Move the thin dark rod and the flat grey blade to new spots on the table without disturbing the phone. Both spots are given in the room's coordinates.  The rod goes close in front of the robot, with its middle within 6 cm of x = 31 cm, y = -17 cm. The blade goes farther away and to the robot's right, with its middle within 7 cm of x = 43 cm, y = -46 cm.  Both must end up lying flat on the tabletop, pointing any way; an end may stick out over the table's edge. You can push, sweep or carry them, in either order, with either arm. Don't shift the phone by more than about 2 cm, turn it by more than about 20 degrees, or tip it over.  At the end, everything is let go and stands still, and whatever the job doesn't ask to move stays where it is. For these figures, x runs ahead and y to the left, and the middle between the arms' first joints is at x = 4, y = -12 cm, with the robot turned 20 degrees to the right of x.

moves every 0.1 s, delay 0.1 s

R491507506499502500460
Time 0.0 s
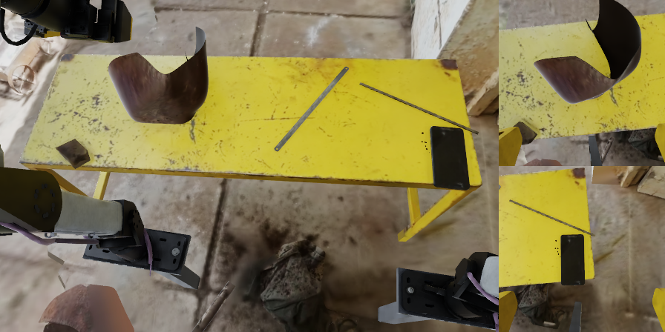C563 R602601333508588547599499484094 L428600363509586549599499484094

R482515511498504501460
R473522516497506501462
R472524518498509502482
R474523520499511501491
R485517516500511501500
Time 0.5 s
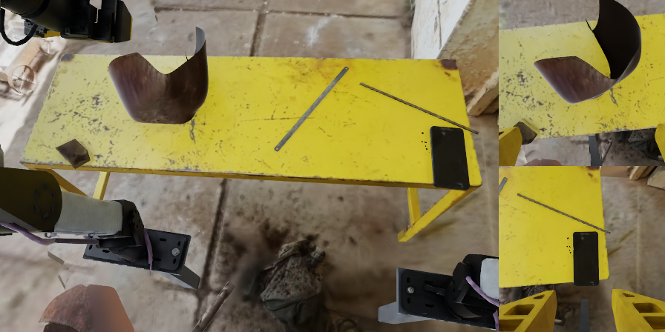C563 R590609338507590543599500483038 L428600363509586549599499484094

R484518517500512501500
R481519518499512500500
R474524520498511501500
R481519516498510501500
R484520516499511500500
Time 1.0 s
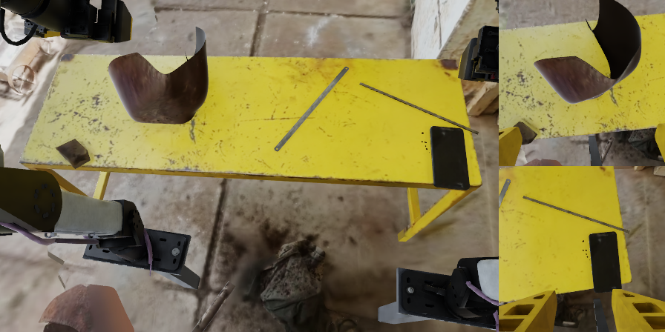C563 R580618345509592539597501475038 L428600363509586549599499484094

R481519516499511500500
R474524519498510500500
R481520515498509500500
R482520515499510500500
R480520515499511500500
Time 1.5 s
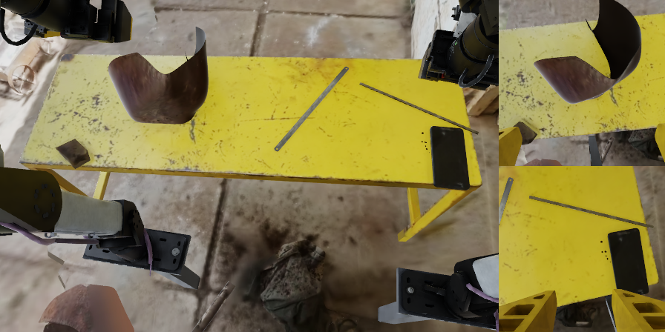C563 R572625350511593536595501468038 L428600363509586549599499484094

R474524518498511500500
R480520514498509500500
R480516516500509500500
R479512519501510500500
R473515523501510500500
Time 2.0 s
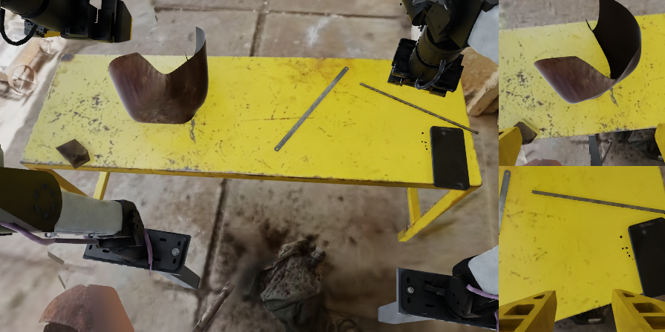C563 R562635356513594530591500459038 L428600363509586549599499484094

R479514518500508500500
R480515516500508500500
R479514517500509500500
R472518521500509500500
R478516516499507499500
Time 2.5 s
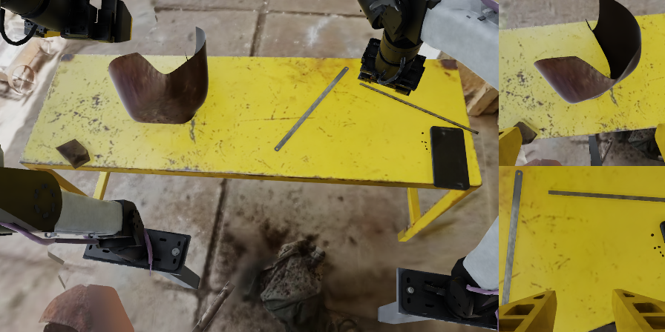C563 R552643363514595527588501453038 L428600363509586549599499484094

R479518513498508499500
R479517515499509499500
R475520518498509499500
R481518511498507499500
R482521509496508498500
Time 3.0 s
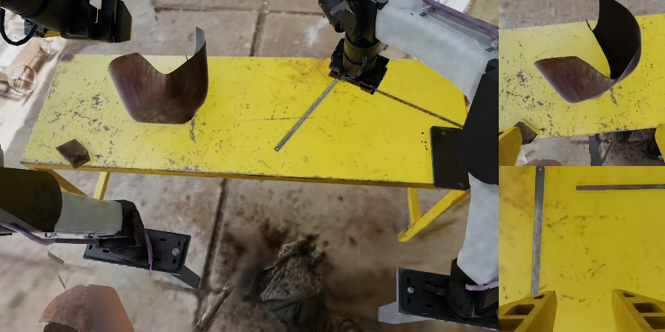C563 R541652370514596525584502446038 L428600363509586549599499484094

R481521509496508499500
R477522513497508499500
R481522507496507499500
R486520502496506498500
R490515501496505498500
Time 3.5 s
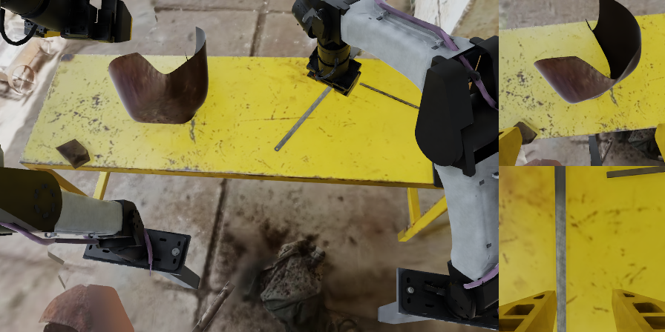C563 R533660377514596522580502440038 L428600363509586549599499484094

R491513501496504498500
R492513499496503498500
R494513497496502498500
R496510495496501498500
R496509496496501498500
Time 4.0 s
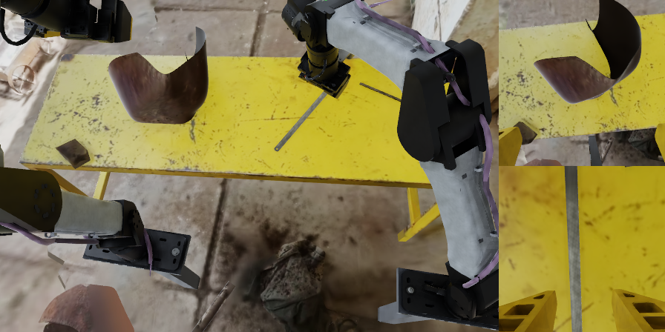C563 R529665379515597521578502437038 L428600363509586549599499484094

R496509496497501498500
R496510496497501498500
R495512495497500498500
R497510496497500498500
R497508496497500498500
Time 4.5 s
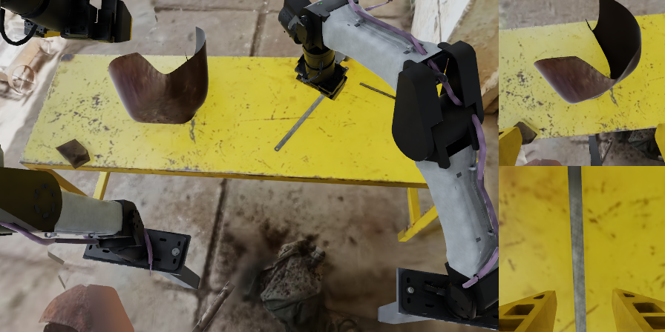C563 R528667379515597520577501437038 L428600363509586549599499484094

R498505497498500498500
R499504497
R499504496498500498500
R499504496498500498500
R500503496498500498500
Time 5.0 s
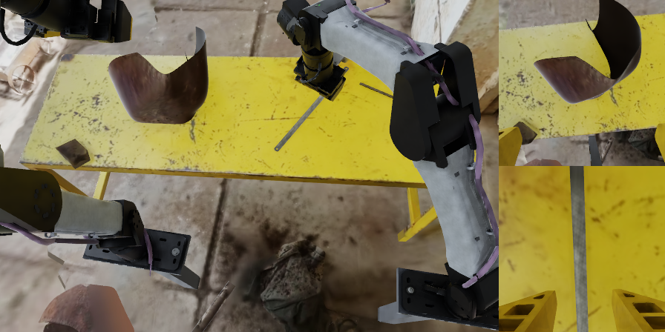C563 R527668380515597520577501437038 L428600363509586549599499484094

R501503496
R502501497
R502500499
hold
hold
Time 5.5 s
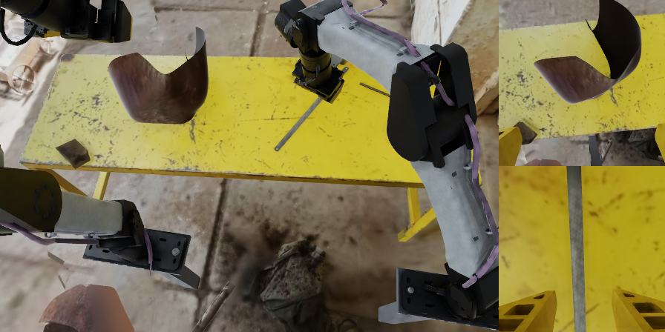C563 R527668378516597518577499437038 L428600363509586549599499484094

hold
R501503501
R500506501
R499509501
R498511501
R498511501
R499513500
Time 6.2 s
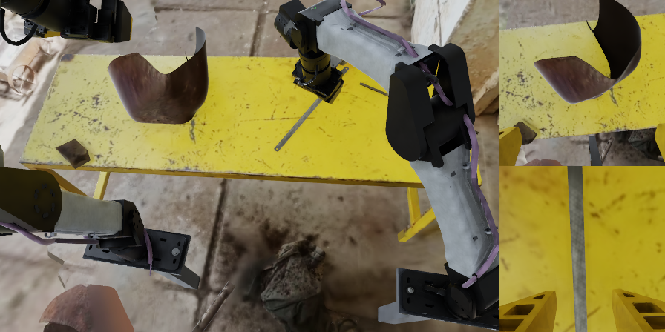C563 R527670379516597519577499437038 L428600363509586549599499484094

R500514499
R501515499
R501516499
R500514499
R500514499
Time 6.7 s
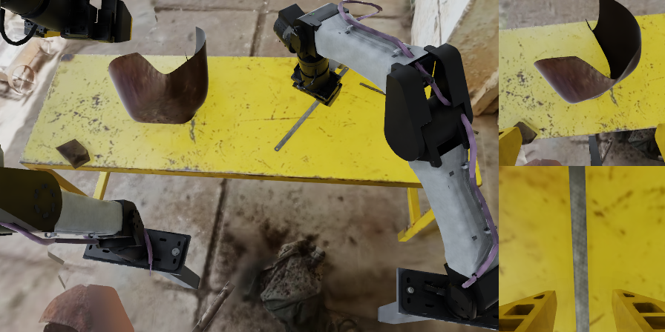C563 R526673379516597519577499437038 L428600363509586549599499484094

R500514499
R501515499
R501516498
R501517498
R501516499
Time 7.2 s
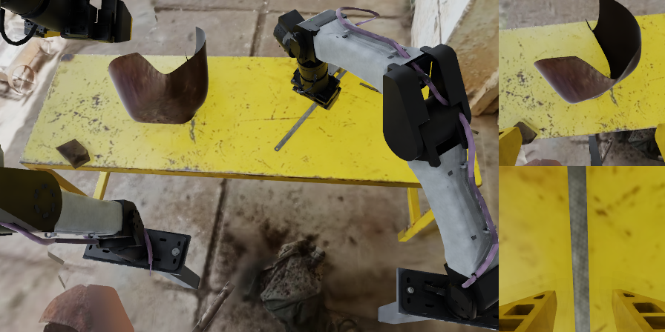C563 R526676379517597519577499437038 L428600363509586549599499484094

R501516499
R500515499
R501515499
R501516499
R501516498
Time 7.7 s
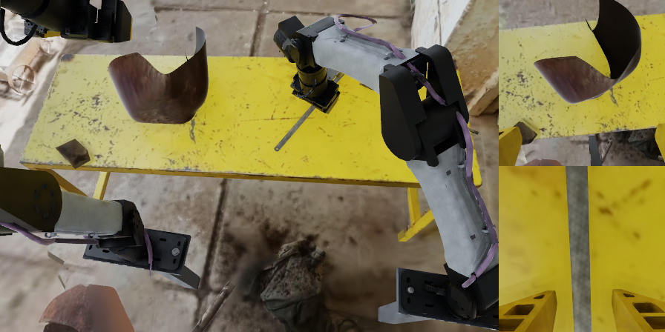C563 R526679379517597519577499437038 L428600363509586549599499484094

R502519496
R502522495
R500500500500500500500
hold
hold
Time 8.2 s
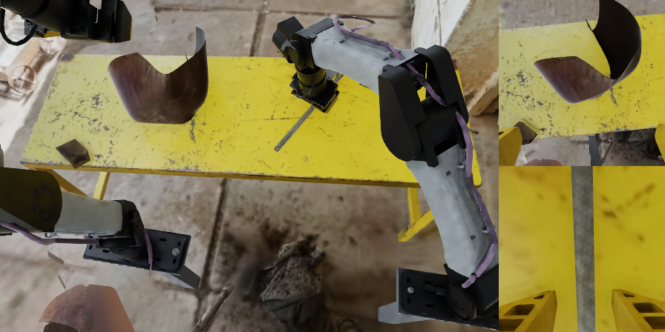C563 R526679380517596521577500437038 L428600363509586549599499484094

hold
R500502501
R500504501
R500504501
R500504500
R500504500
R500504500
R500504500
R500504500
R500504500
R500504500
R500504499
R500504499500500500462
R500504499500500500462
R500503498500500500484
R499503498499500500489
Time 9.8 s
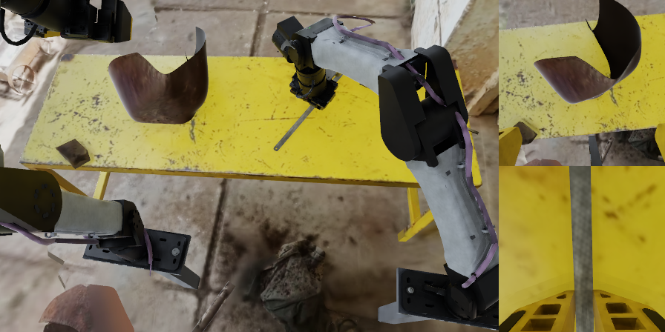C563 R526679380517596521577500437012 L428600363509586549599499484094

R500503498499500500489
R501503498499500500489
R501498498
R501492498
R500484498
R499476499
R500472500
R500471500
R502475499
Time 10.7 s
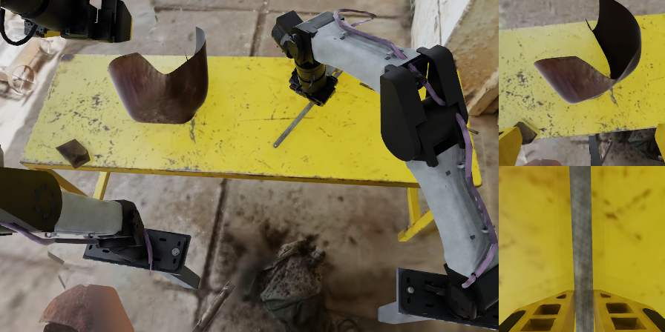C563 R525676381517596521577500437012 L428600363509586549599499484094

R501477498
R501480499
R501484499
R501486499
R501487500
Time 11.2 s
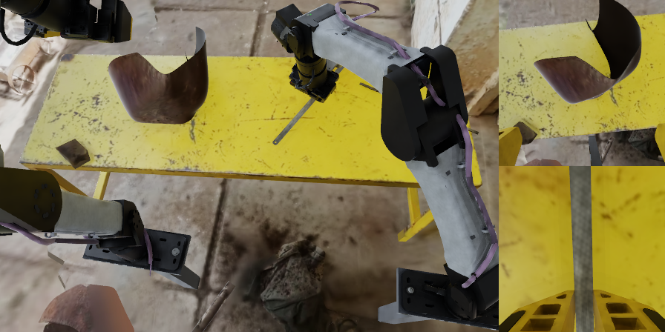C563 R526673380517596520577499437012 L428600363509586549599499484094

R500487500
R500487500
R500488501
R500489501
R500490501
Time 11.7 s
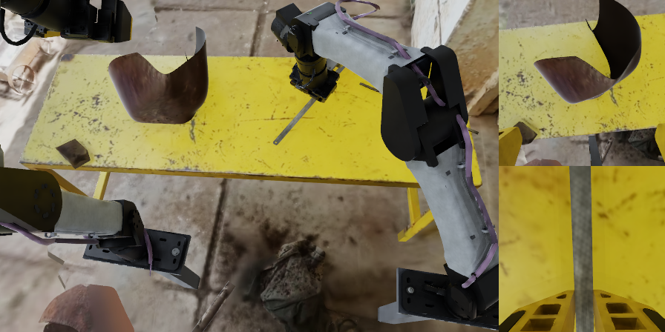C563 R526672380518597519577498437012 L428600363509586549599499484094

R499491501
R499491502
R499491502
R499492502
R500493502
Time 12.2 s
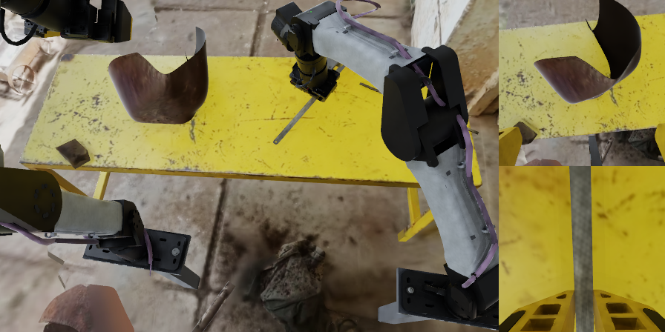C563 R526671380518596520577499437012 L428600363509586549599499484094

R500496501
hold
hold
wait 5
R504501501500496500490
R508501503500492500490
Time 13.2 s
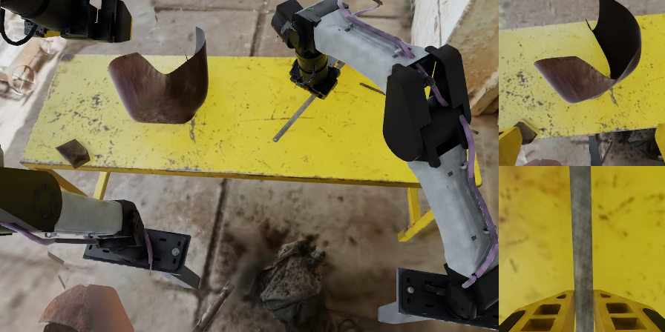C563 R526669380517596521578500437012 L428600363509586549599499484094

R514501504500485500490
R519501507500479500490
R523501511500475500490
R523501514501472501490
R520502514501470501490
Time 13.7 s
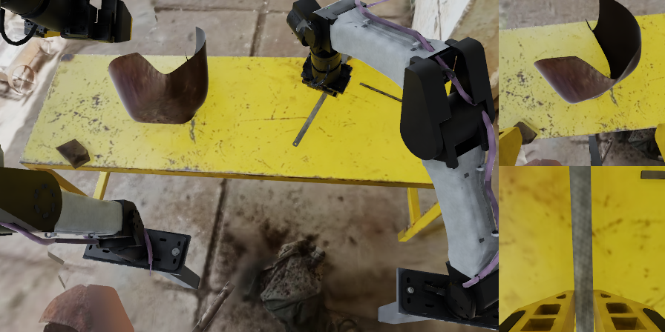C563 R533669381513596523589499455012 L428600363509587549599499484094

R518503512501469501490
R516502512501469502490
R516502511501469502490
R517502512501468502490
R517502511501468502490
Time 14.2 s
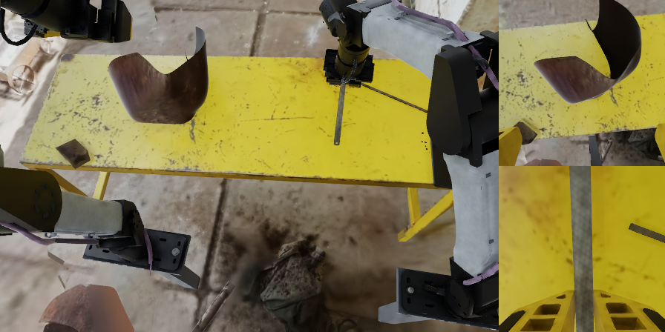C563 R543668385504597525599500487012 L428600363509586549599499484094

R517502511501468501490
R517502509501468501490
R517502508500468502490
R517502508500468502490
R517501508500468502490
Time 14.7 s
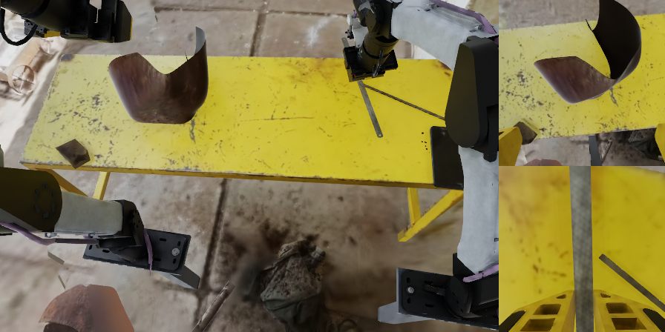C563 R551668388496597525599500517012 L428600363509586549599499484094

R516501509500468502490
R515503509500468502490
R515508508499468502490
R516517505496467502490
R516522503495467502490
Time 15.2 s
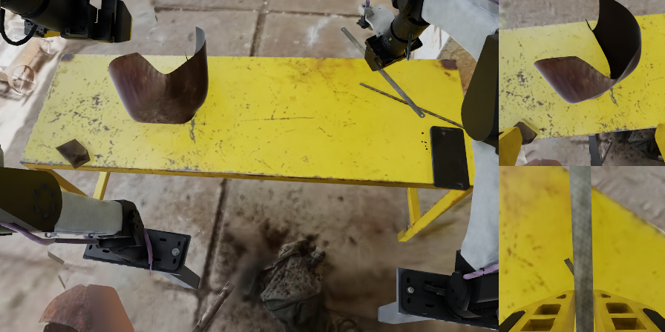C563 R560662393488596526587498549012 L428600363509586549599499484094

R516526501494468502490
R516527499494468502490
R514529499494468502490
R512532498494468503490
R506530495494476503490
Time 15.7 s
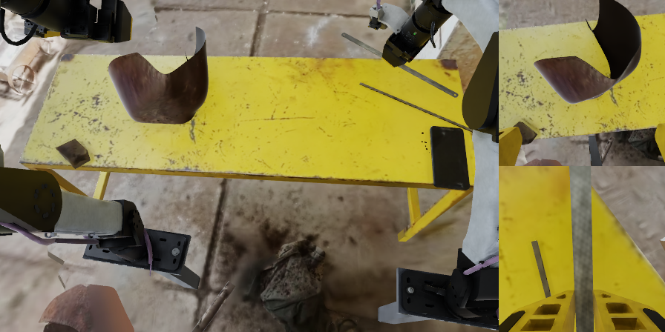C563 R570665397481596520563496578012 L428600363509586549599499484094

R502532493493483504490
R499532492494488504490
R499532496495491505490
R500532497495494505490
R501531497495496505490
